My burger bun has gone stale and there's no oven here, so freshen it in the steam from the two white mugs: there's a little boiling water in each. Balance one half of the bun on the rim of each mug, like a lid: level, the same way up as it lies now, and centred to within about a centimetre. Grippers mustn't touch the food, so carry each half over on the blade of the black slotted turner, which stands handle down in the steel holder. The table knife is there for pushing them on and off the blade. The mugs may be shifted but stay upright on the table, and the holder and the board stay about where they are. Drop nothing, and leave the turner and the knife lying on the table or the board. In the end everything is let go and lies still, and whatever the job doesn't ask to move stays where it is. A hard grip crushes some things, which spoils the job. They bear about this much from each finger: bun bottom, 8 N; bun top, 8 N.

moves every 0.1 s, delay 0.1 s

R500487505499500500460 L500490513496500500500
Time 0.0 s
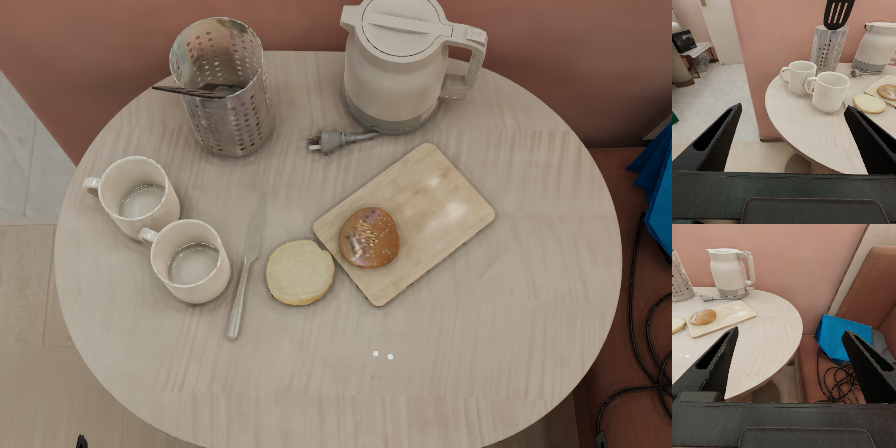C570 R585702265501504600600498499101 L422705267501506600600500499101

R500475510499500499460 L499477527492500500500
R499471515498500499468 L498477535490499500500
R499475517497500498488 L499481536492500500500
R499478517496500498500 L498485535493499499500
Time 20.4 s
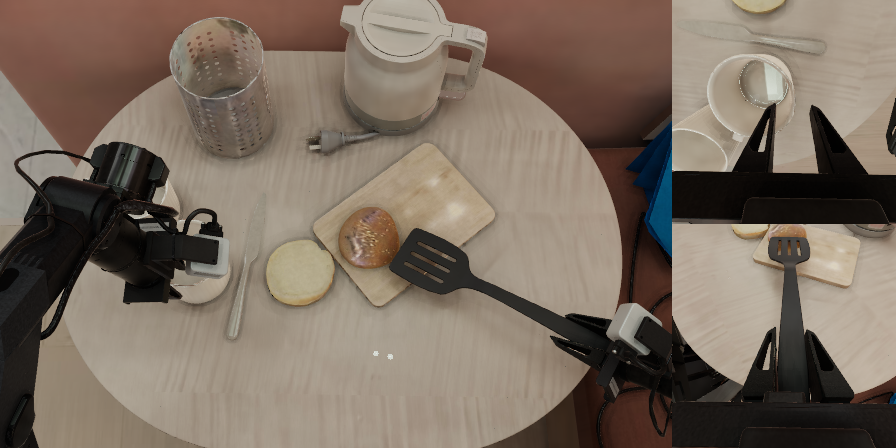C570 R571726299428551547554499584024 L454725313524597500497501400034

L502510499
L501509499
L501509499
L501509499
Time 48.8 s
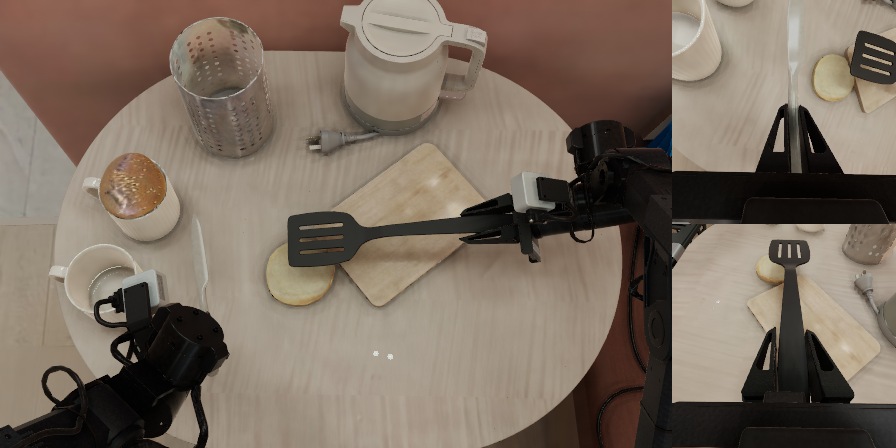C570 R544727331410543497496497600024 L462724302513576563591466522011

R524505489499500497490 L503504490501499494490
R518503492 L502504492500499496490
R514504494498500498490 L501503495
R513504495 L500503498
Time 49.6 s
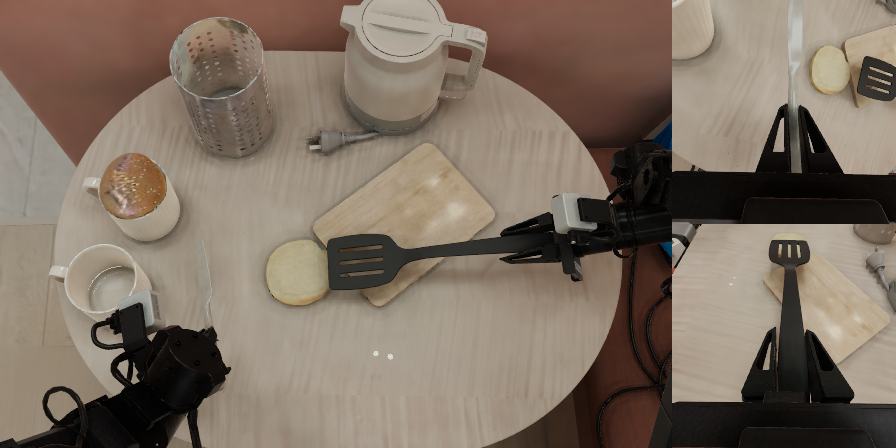C570 R556728326412547497495498600024 L464727299517575564588459524011

R508504497499500498490 L500503499
R508504497 L500503499
R505503498 L500503499
R502502499
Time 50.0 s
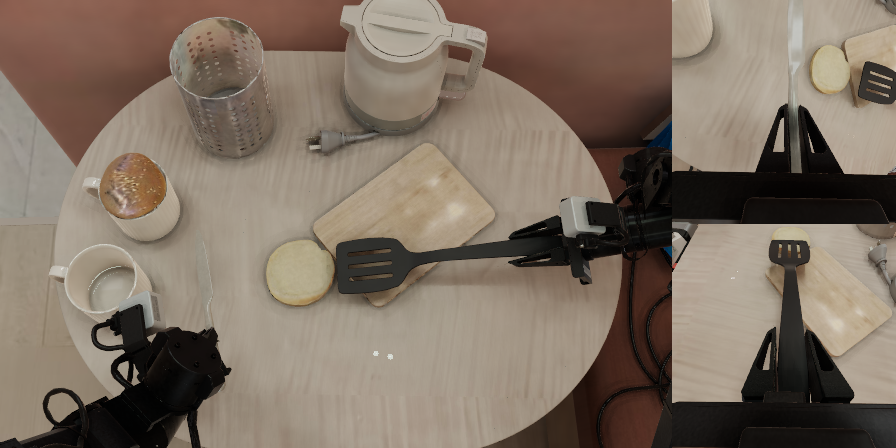C570 R559729325412548497495498600024 L464727299518575564588458524011

hold
hold
R501502500
R501502500
hold
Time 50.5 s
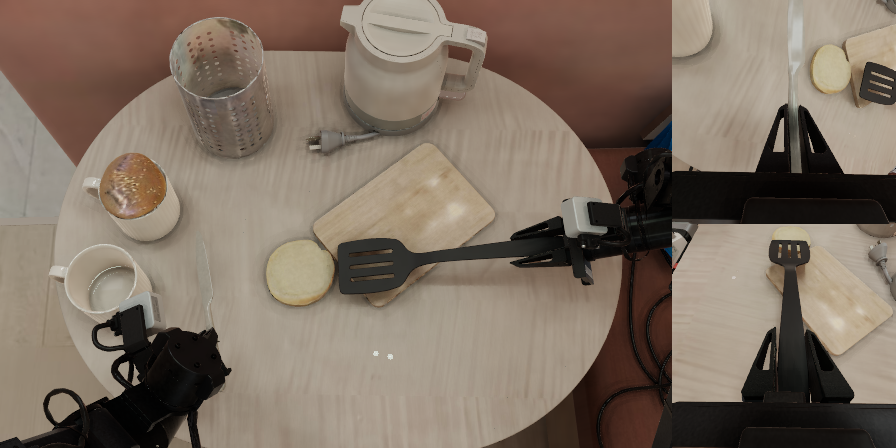C570 R559729325412548497495498600024 L464728298518575564588458524011

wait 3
R501506500
R502512499500501500490
R502516498
R502517497499501501490
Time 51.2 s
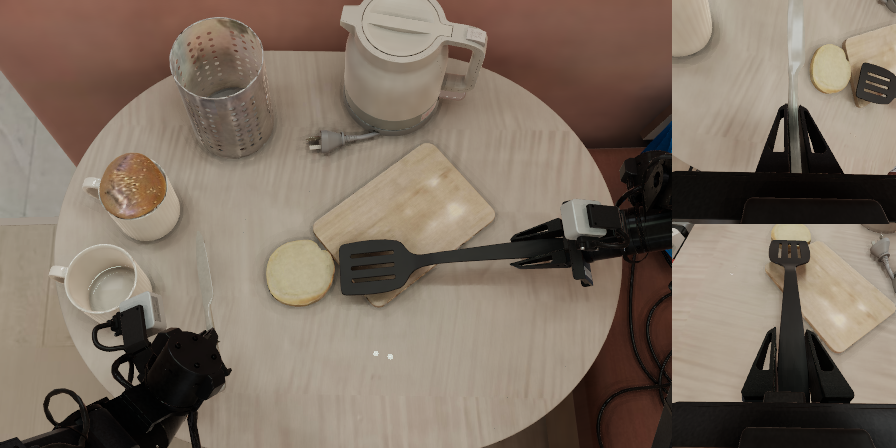C570 R560731325412548497495498600024 L464728298518575564588458524011

R501513498
R500509499
R494505499
R489503499
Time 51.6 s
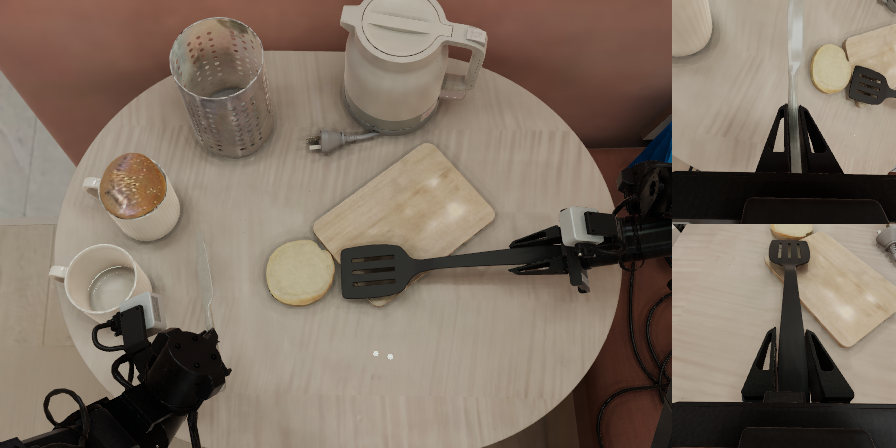C570 R560736325412547498497499600024 L464728298518575564588458524011

R483502498
R479502497
R475502496
R474502496
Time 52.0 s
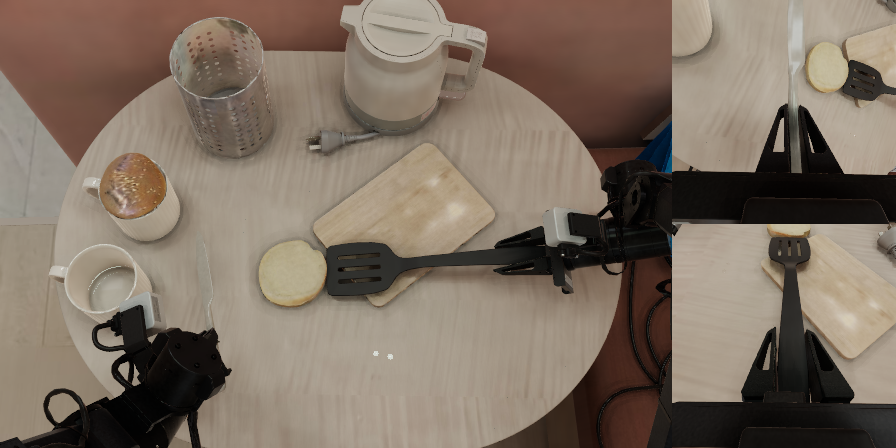C570 R555737325412547498498500600024 L464728298518575564588458524011

R482500497
R485500497
R485500498
R485500497
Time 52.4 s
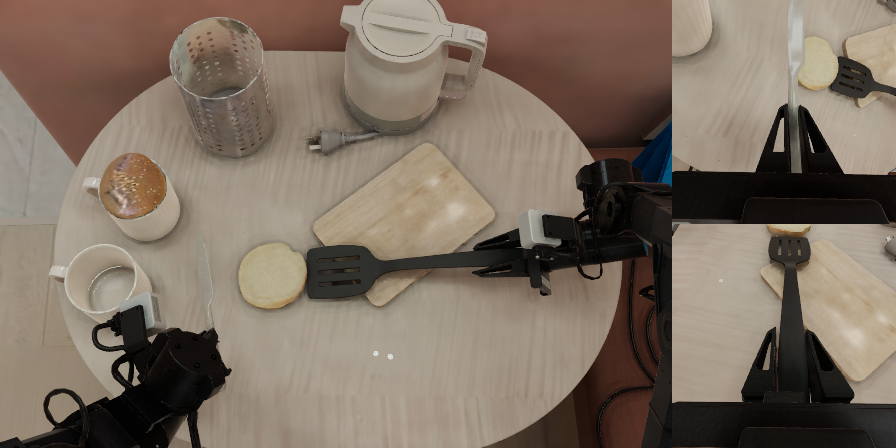C570 R548738324412547498497500600024 L464728298518575564588458524011

R487500497
R490500498
R490500498
R490499498
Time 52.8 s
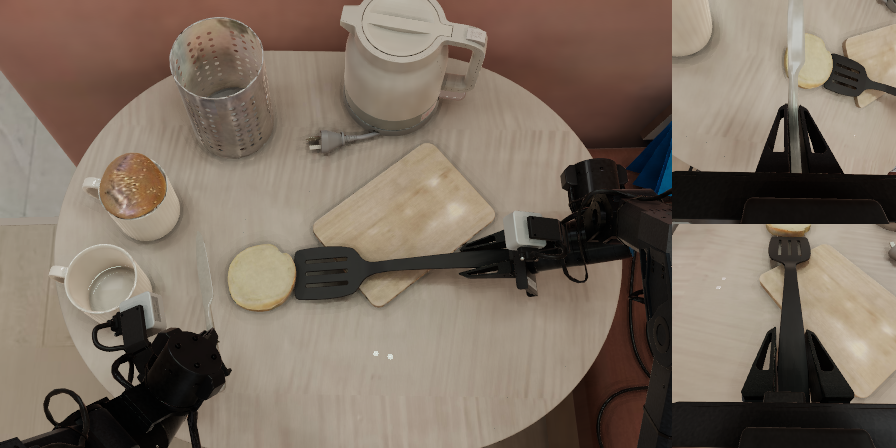C570 R544739324412547498497500600024 L464728298518575564588458524011

R490499498
R490500498
R492500498
R495499498
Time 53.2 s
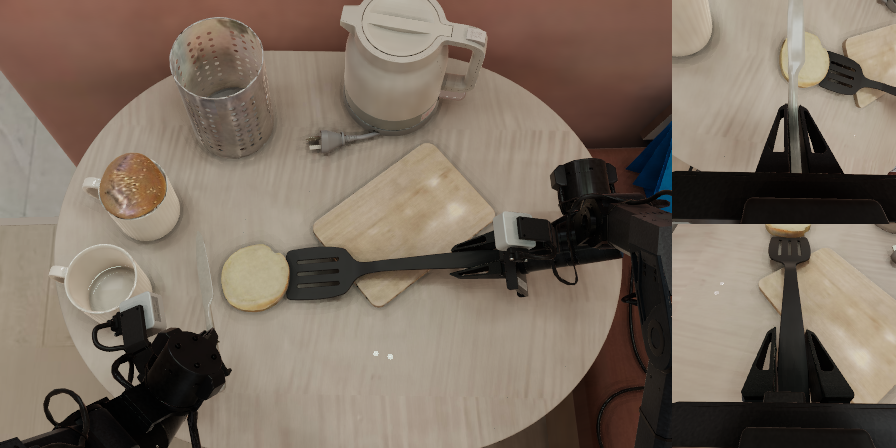C570 R541739324412547498497500600024 L464728298518575564588458524011

R498498499
R498498499
R498499499
R498499499
R498499499
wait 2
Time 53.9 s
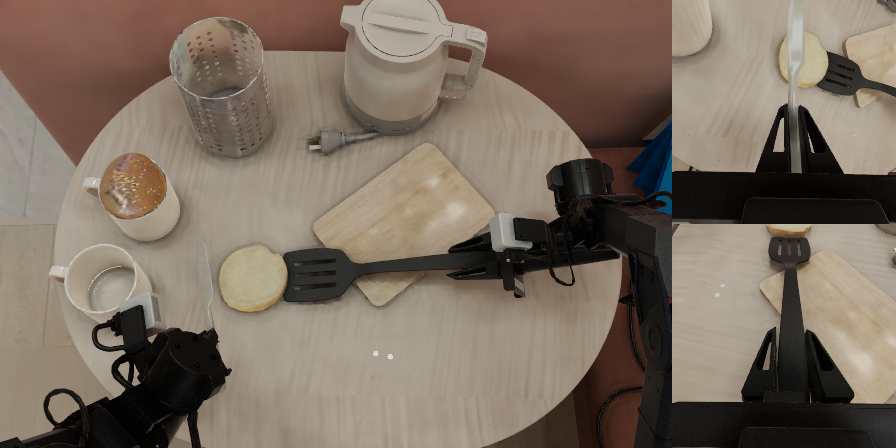C570 R540739324412547497497500600024 L464728298518575564588458524011

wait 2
L499515499
R500501500 L499529499
L497539496499499501490
L496539496
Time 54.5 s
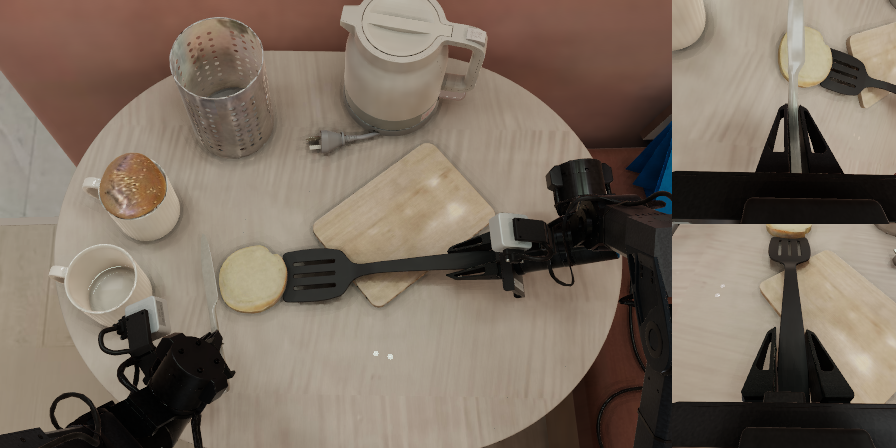C570 R540739324412547497497499600024 L464734299519573565587457524011

L497532497
R500501500 L497527498
R495502499 L498515499
R490502498 L498506499
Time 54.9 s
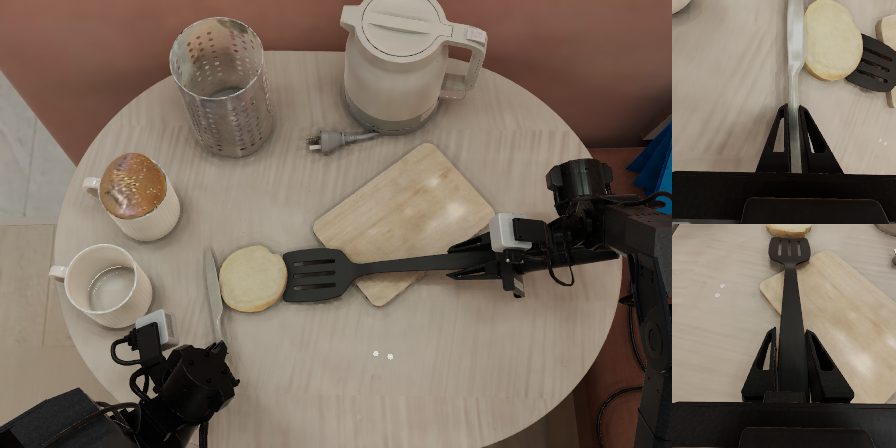C570 R540739324412547497497499600024 L464745298518574565587457524011

R483501497 L498502499
R479500496 L498501499
R475500496 L498501499
R474500495
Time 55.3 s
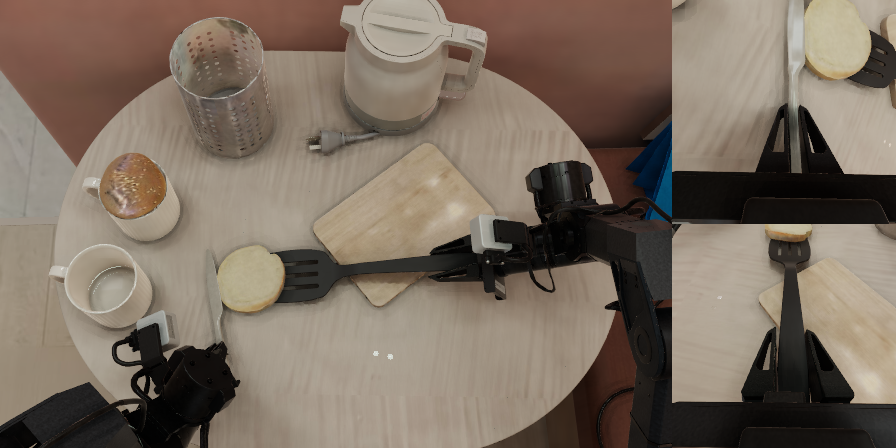C570 R533739323412547497497500600024 L464746298518574565587457524011

R483499497
R486499497
R486500498
R485499498
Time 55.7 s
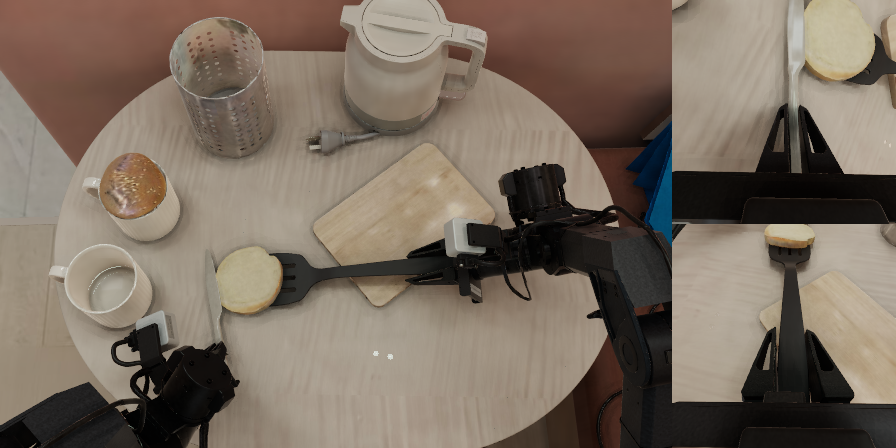C570 R526739322412547497497500600024 L464746298518574565587457524011

R488500498
R491500499
R492500499
R492500499
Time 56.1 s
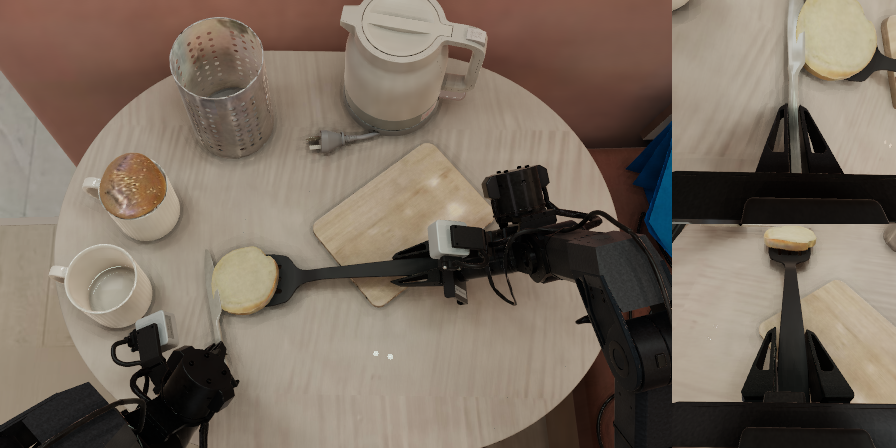C570 R522739321412547497497500600024 L464746298518574565587457525011

R492500498
R492500499
R493500499
R496500499
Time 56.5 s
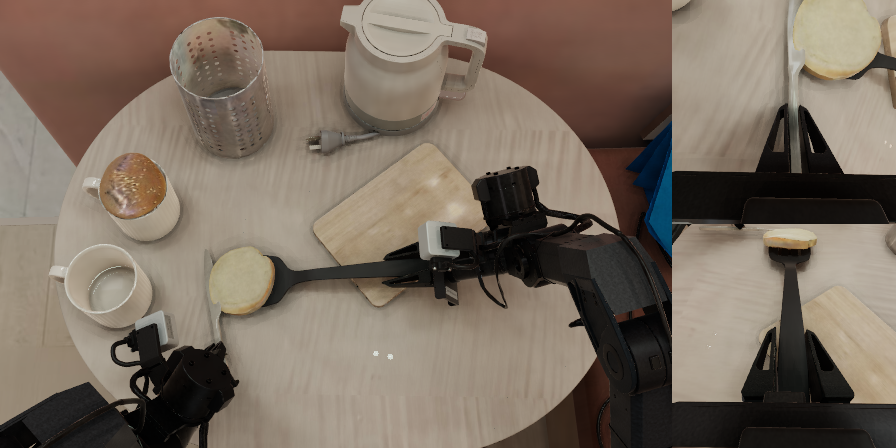C570 R519739321412547497497500600024 L464746298518574565587458525011

hold
hold
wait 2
L498498500
L496496500
